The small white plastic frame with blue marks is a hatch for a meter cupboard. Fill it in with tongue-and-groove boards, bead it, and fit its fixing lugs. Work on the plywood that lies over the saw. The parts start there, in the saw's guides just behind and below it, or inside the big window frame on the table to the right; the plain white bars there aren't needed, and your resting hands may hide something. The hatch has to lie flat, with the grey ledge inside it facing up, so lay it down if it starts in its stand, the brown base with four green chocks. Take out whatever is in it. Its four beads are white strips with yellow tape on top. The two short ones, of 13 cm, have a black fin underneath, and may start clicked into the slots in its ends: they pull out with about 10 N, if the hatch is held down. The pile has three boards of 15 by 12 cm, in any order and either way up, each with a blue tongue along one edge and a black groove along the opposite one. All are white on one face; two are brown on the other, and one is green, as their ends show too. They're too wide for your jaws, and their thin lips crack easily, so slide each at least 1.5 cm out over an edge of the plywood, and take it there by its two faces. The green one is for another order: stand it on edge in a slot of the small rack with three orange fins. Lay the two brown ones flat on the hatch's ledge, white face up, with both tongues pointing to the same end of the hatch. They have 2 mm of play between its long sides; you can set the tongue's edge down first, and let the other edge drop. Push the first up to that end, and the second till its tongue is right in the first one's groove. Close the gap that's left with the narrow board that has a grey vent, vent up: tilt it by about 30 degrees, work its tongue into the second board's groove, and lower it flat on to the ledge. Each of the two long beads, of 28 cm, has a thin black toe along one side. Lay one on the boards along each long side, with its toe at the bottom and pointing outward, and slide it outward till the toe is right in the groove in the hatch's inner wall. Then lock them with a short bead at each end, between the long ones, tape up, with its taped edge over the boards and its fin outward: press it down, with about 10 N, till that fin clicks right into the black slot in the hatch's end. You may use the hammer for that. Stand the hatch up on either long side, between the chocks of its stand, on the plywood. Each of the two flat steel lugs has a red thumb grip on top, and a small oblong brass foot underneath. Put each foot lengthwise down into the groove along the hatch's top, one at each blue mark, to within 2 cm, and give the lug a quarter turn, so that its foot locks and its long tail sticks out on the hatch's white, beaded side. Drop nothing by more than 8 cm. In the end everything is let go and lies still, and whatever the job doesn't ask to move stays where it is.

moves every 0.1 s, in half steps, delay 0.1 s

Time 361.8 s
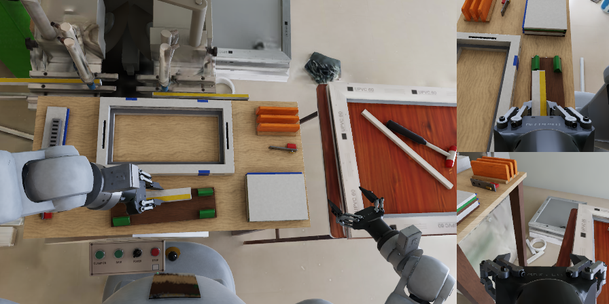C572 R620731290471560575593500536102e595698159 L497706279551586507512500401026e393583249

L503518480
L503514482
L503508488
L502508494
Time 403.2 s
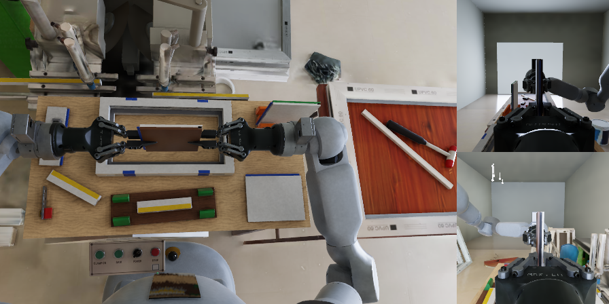C572 R509676305400500496496501600016e609710230 L494677304600498505505499400010e372679223

R500500500500500500505
hold
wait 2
R524502501
R542502502
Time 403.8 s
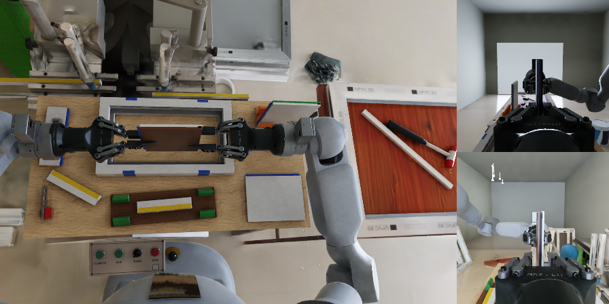C572 R509676305400500495495501600026e610710230 L494677304600498505505499400010e372679223

R548504508
R528502507
R524502507
R526500505
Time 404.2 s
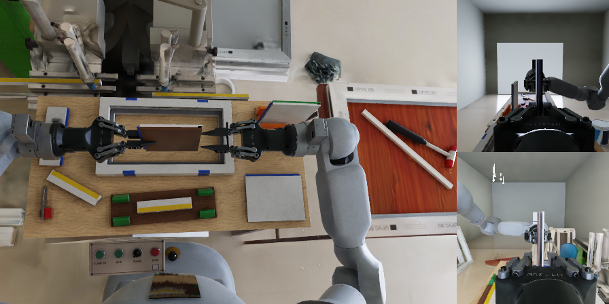C572 R516676305400500495495501600026e612708228 L494677304600498505505499400010e372679223

R526502507
R522502505
R518500503
R516500503
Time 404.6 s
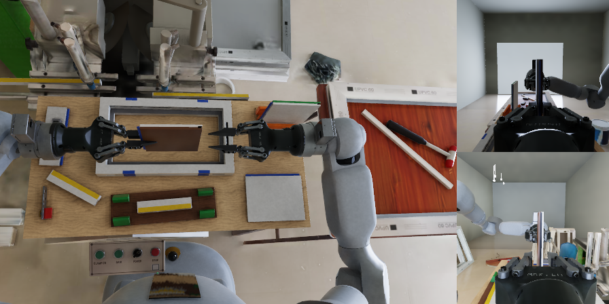C572 R520676305400500495495501600026e614707227 L494677304600498505505499400010e372679223

R514502503
R514502505
R514500505e516488495
R512500505e518486495
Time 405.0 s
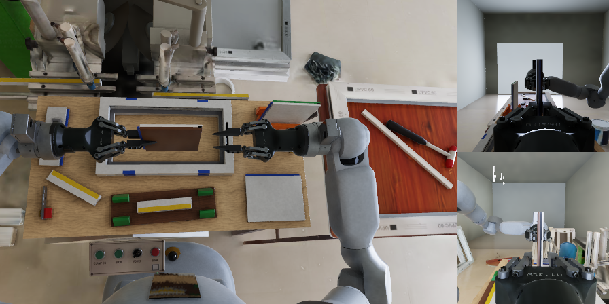C572 R523676305400499495495501600026e615706227 L494677304600498505505499400010e372679223

R506504504
R502502502
hold
hold
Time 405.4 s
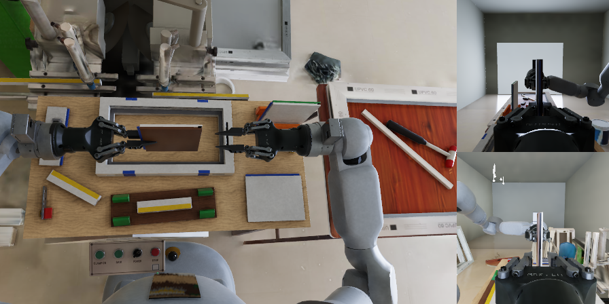C572 R524676305400500495495501600026e617705226 L494677304600498505505499400010e372679223

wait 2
R519502479 L500506496510498506490
R536502454 L500510492521494511490
R543502446 L499506488521494513490
R541500444e545458430 L501506484521496511490
R543502442e553444427 L501506486523496511490
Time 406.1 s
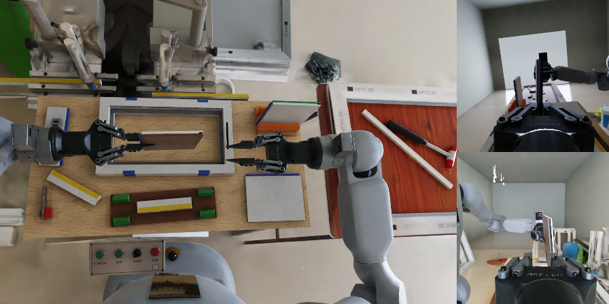C572 R530676297400499495495501600026e621702216 L493680303599505509508512401010e370674220

R541506444 L501508486521496511490
R523504469 L501506484527496515490
R508502492e529458487 L501510484531494519490
Re536452496 L501508484533496518490e487456477
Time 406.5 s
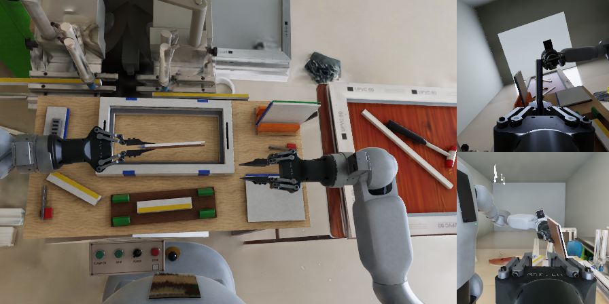C572 R537677289400500496496501600026e627695206 L493682302598512514510528405010e367667217

R500506498 L503508482533498518490e491466478
R498504498 L500506490533498516490
Re516474499 L500506492533502516490
Re522466499 L498508498533504516490
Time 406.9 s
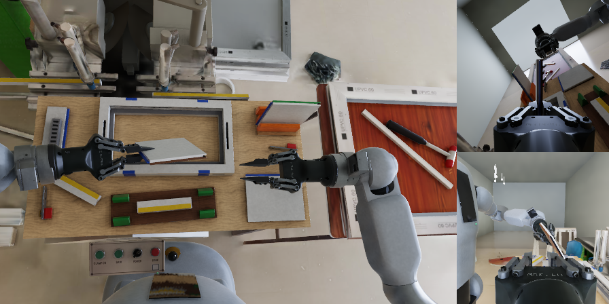C572 R537676289400499496496500600026e632688206 L492684300595522522506555417010e364659212

R500504498 L498506502533504516490
L500506506533506516490
L500506506533508514490
Re512480499 L500510510533510516490
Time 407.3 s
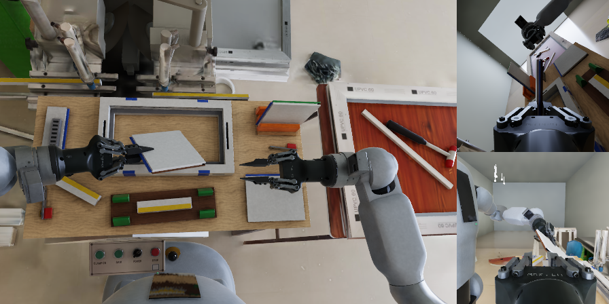C572 R537676289400500496496501600026e635684206 L492687301593529524495574433010e364659211

Re514476499 L501512514531510517490
L501512518533512514490
L499512520533512512490e509536516
L497510524531514513490
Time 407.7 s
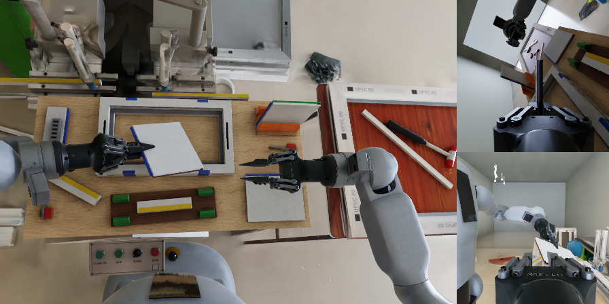C572 R537676289400500496496501600026e636681206 L492689303591534524481585451010e364658214

L495508524531516513490
L489506531529520511490
Re508486500 L485506531525522511490
Re508486500 L478502543521524511490
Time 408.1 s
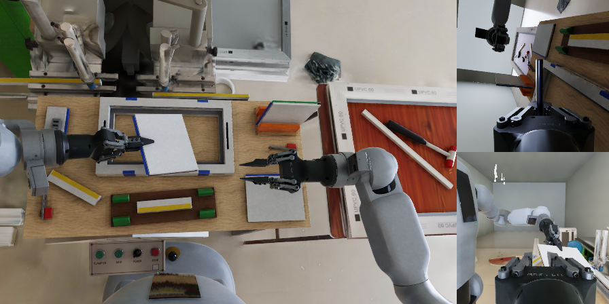C572 R537676289400500496496501600026e636681206 L490691307591538519466592478010e367668220

L480500541515524511490
L482498539508516508490
L485508527504510506490
L483522517502504508490
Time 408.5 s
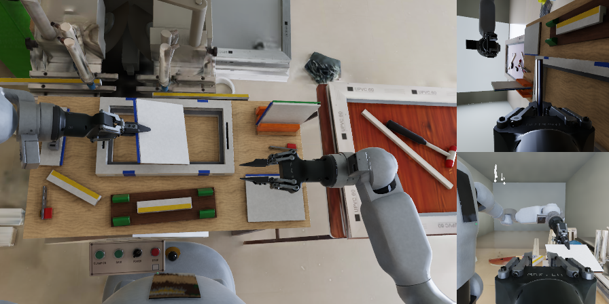C572 R537677289400500495495501600026e637680207 L488691314590542511458591492010e368664231

L488516509500508504490e489400527
L492510508500510502490e496396532
L486510511500508502490e502382536
L479516515500508504490e512364543
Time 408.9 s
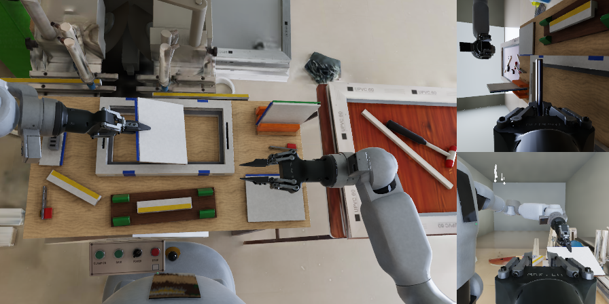C572 R537677289400500495495501600026e637680207 L488693315589544508456590495010e366647237

L475516517500506504490e520358547
L469518518500504506490e522372541
L463518522502502508490e524394531
L467516522502502508490e521426523
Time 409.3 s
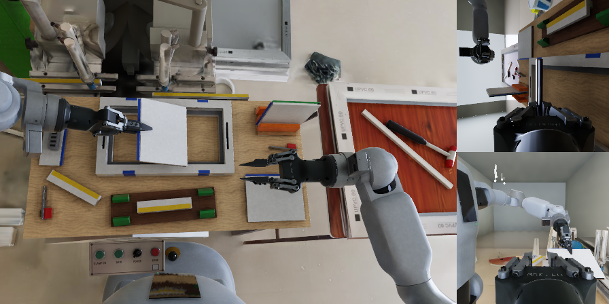C572 R537677289400500495495501600026e637680207 L488695315590544503456590497010e368631243

L483510513
L494504504
hold
hold
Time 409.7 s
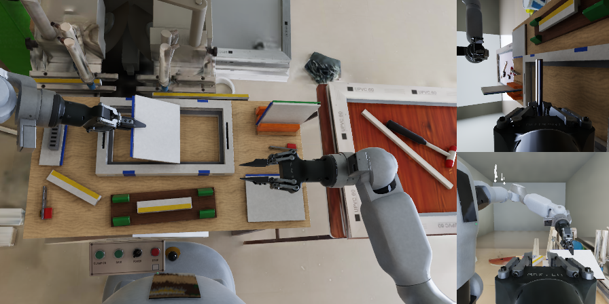C572 R537677289400500495495501600026e637680207 L485696317589546503454589498010e370623246

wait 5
L500506504506500502490
L500510508512500501490
L502506504508500500490
L502504500
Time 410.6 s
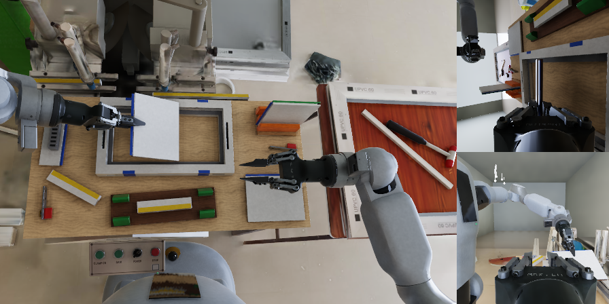C572 R537677289400500495495501600026e637680207 L485698319588547505452588503010e370623246

L502504500e506484506
L502506498e508482508
L500508498
L500508496
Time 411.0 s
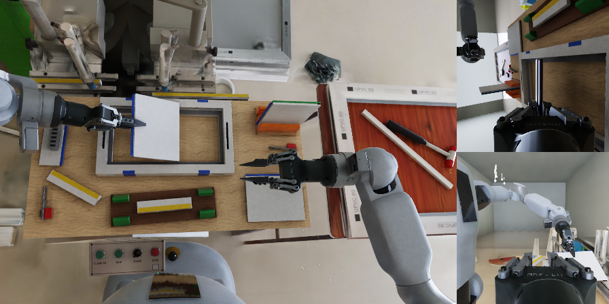C572 R537677289400500495495501600026e637680207 L485698319588547505453588503010e371621247

L502508494
L502510494492500500490e511482516
L502510496486500499490e519472527
L498504504492500500490
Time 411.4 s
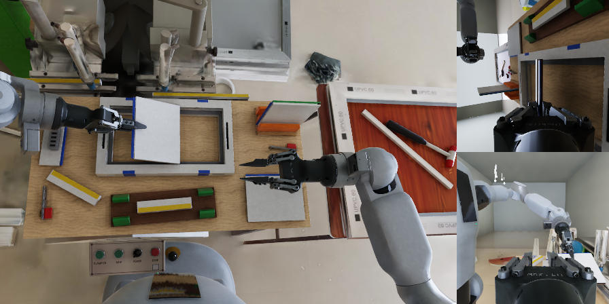C572 R537677289400500495495501600026e637680207 L485700318588547504453588500010e372619248

L496504504
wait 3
L500506500
L500512500
L500512500
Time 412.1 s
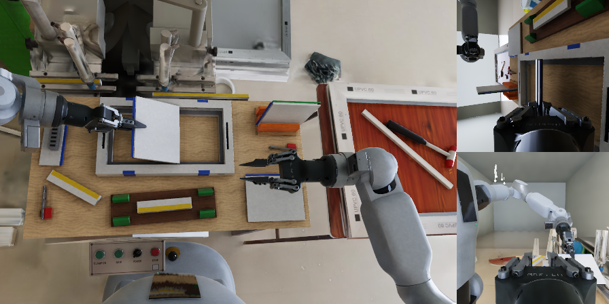C572 R537677289400500495495501600026e637680207 L485700318588547503453588498010e374617251

L500510500e511484512
L500510502e515480515
L498512502
L498508502
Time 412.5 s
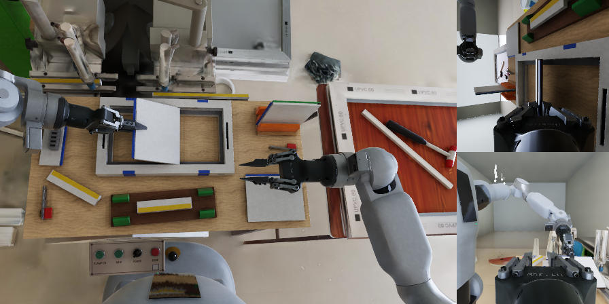C572 R537677289400500495495501600026e637680207 L485703318588547502453588498010e375615253

L500506500
L500504500e510486510
Le510486508
hold
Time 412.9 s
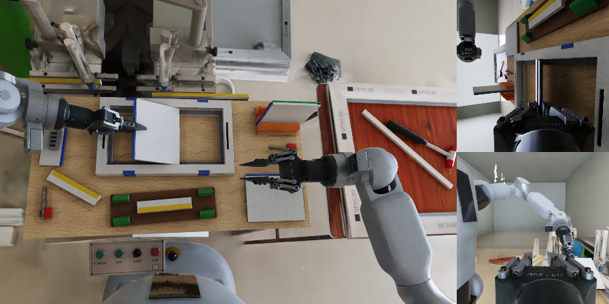C572 R537677289400500495495501600026e637680207 L485704318588547503453588498010e376614254

hold
hold
L492510500498500510514
L486520501499500522505
L486524499499500528518
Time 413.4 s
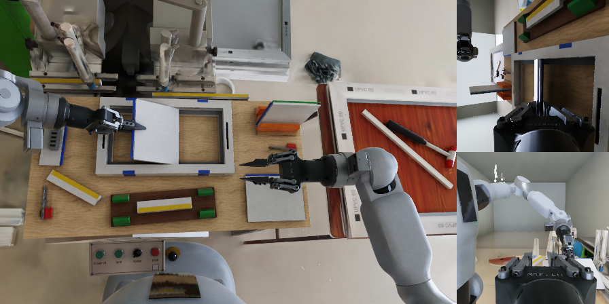C572 R537677289400500495495501600026e637680207 L485705319587549503451587497012e377612254

L488522495499500526513
L488524493499502526519e537448516
L486524493499502526512e543444520
L486524495499502526508
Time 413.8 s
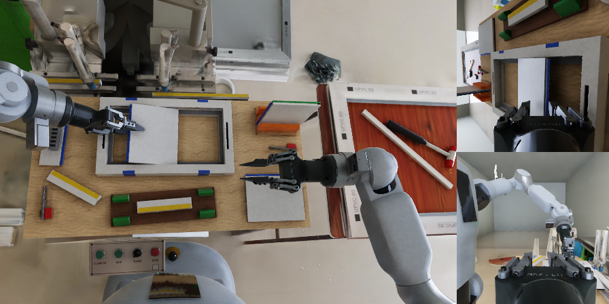C572 R537677289400500495495501600026e637680207 L481710319574567503433574497034e383602257

L484526495497500526500
L474494495499500514500
L464462494
L456452498
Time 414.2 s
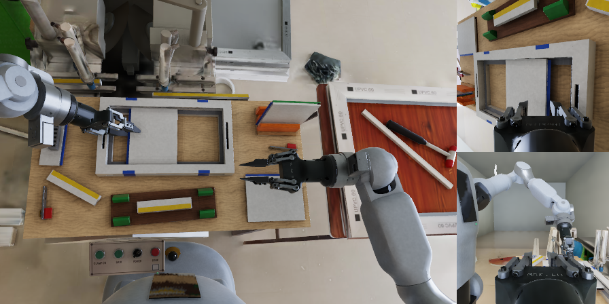C572 R537677289400500495495501600026e637680207 L476711318564576502424564497040e388594257

L456452498e490478456
L472472501e499482476
L490492502
L498504496
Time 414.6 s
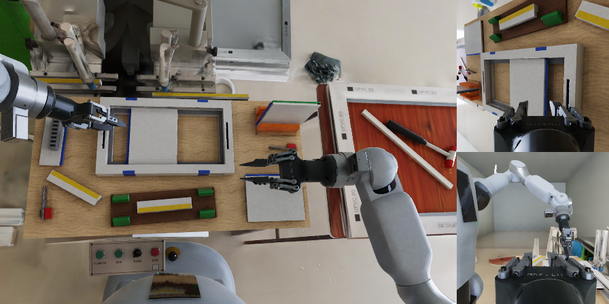C572 R537677289400500495495501600026e637680207 L470703318565576502424565497040e386591250

L500502496
hold
hold
L500502496
L500502496
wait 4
L524504501507498514490
L548506502513496527490
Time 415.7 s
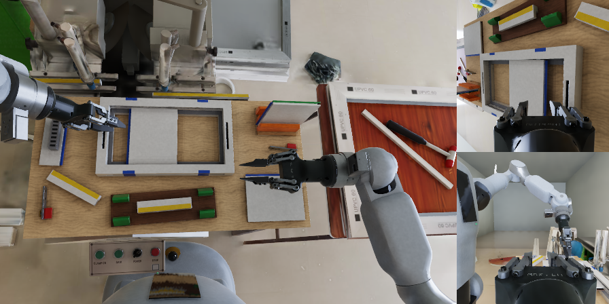C572 R537677289400500495495501600026e637680207 L470704318563578503422563496038e388590250

L568504491514498533483
L566508489514496531488
L564508489516498531482
L562508491514498531488
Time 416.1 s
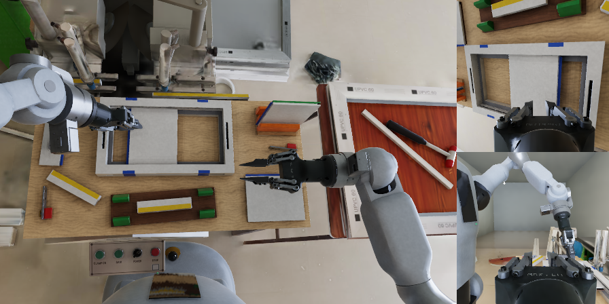C572 R537677289400500495495501600026e637680207 L482705319543589515410544498020e406576255

L566506493514498531488e601466527
L564506495516496531494e596482531
L562508493513498527492
L554506493511500523500
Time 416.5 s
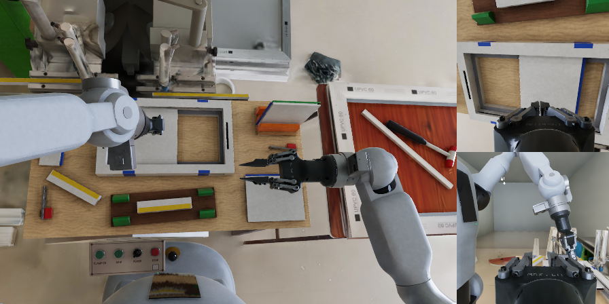C572 R537677289400500495495501600026e637680207 L492706319523594525403525497003e425569259

L542504500509498520500e544516538
L526500501504498510500e494530540
L528502499504498504500
L524500505506498508500
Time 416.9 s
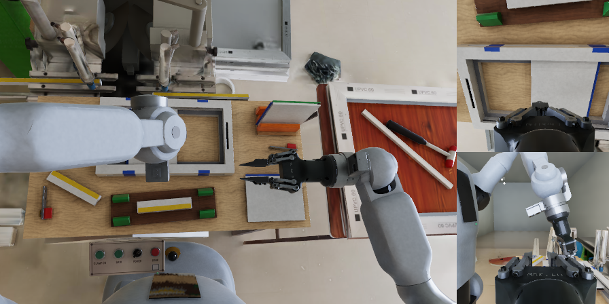C572 R537677289400500495495501600026e637680207 L499707318509595531401511497000e436570266

L526502499504500510500e510526536
L520500503504500508500e488536541
L522502499
L520500501502498502500
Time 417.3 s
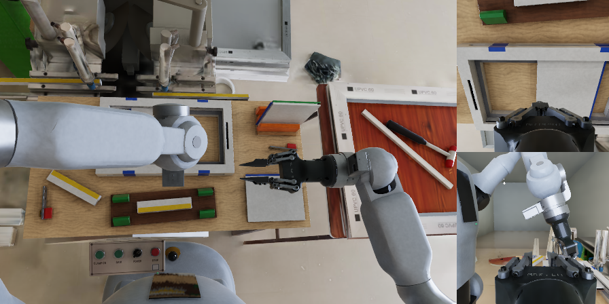C572 R537677289400500495495501600026e637680207 L503707318502594535400504496000e438575272

L516500501502498506500e501526528
L516500501502500506500e494534534
L518502501
L512500501
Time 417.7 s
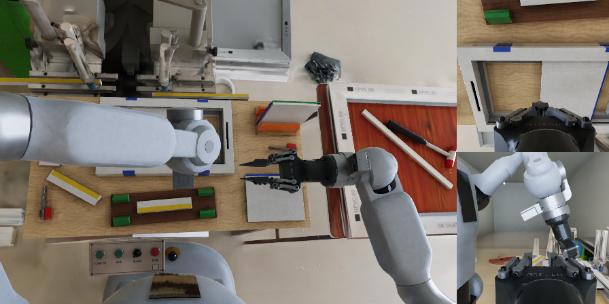C572 R537677289400500495495501600026e637680207 L505707318498593536400500495000e439578276

L506500500e498510508
L504500500e498510508
L504500500
L504500500
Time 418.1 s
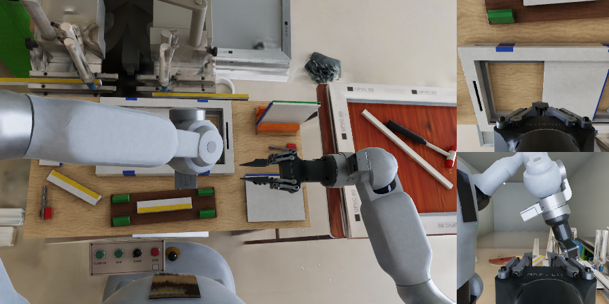C572 R537677289400500495495501600026e637680207 L506707318498593536400500495000e439579277

L504500500
L504500500
L504500500
L504500500
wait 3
L500524504502500502500
L500550504
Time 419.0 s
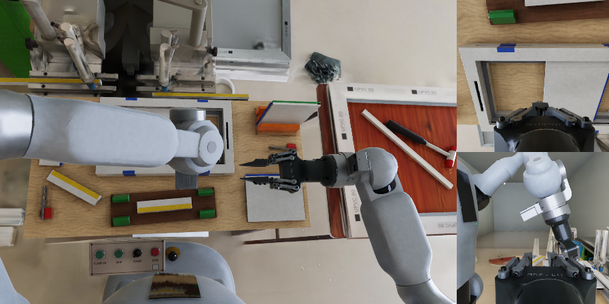C572 R537677289400500495495501600026e637680207 L506708319499593537400501495000e439581278

L498550498e492554542
L496532498e476554539
L496516496
L492504496
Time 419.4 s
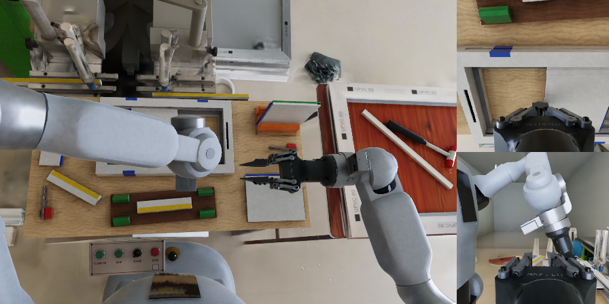C572 R537677289400500495495501600026e637680207 L506716319498593537400500495000e438588284

L486500499e470520507
L484500499e464526510
L488504493
L488502493
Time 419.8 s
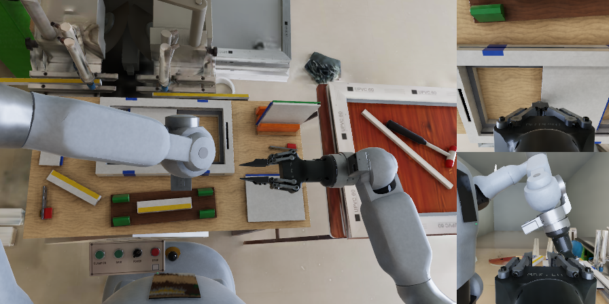C572 R537677289400500495495501600026e637680207 L503716319498593537400500495000e433592285

L486502495
L484502497e474516503
L484502499e472520505
L488504493
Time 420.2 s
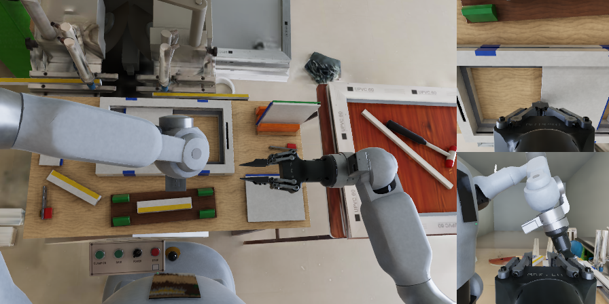C572 R537677289400500495495501600026e637680207 L501716319498593538400500495000e429593285

L488502493
L486500495
L484500497
L482500499e478510499
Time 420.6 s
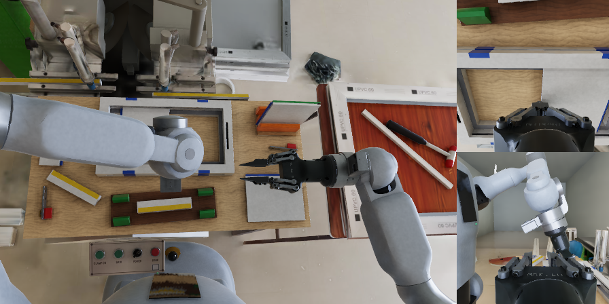C572 R537677289400500495495501600026e637680207 L499716318498593537400500495000e427595285

L484502499e476512499
L486504495
L488502493
L486502495
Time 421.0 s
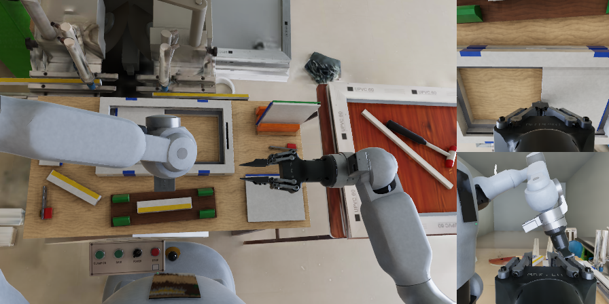C572 R537677289400500495495501600026e637680207 L496716319498593537400500495000e422596285

L484500497
L484500497
L490500498
L494502498
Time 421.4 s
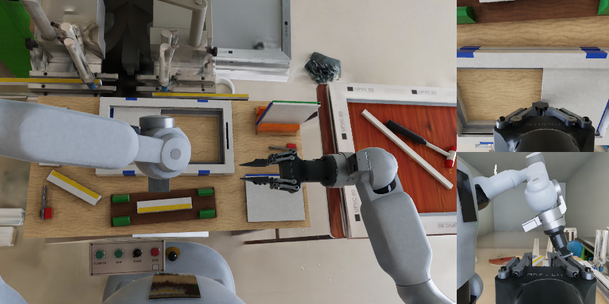C572 R537677289400500495495501600026e637680207 L493716318498593537400500495000e420596283

L508460500
L520420499
L522436507e491488488
L508480506e492506500
